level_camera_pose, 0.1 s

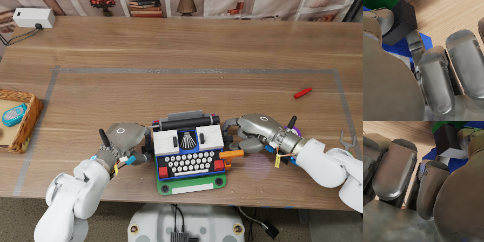R 128 716 286, -49 87 -6, 12 0 -99, 14, tips -58 -151 228, -56 -174 228, -30 -138 134, -6 -138 134, 8 -149 123. L -102 716 256, 17 98 2, -12 0 99, 14, tips -60 153 218, -61 177 219, -35 150 122, -17 156 123, 5 158 114. Camera 778, -1 90 44, 100 1 0
R532679321451587494512500401014t500500500i500500500m500500500r500500500l500500500 L474679314517598502488500599014t500500500i500500500m500500500r500500500l500500500

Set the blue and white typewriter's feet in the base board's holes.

R532679320451587494512500401000 L475679312517598503487500599000
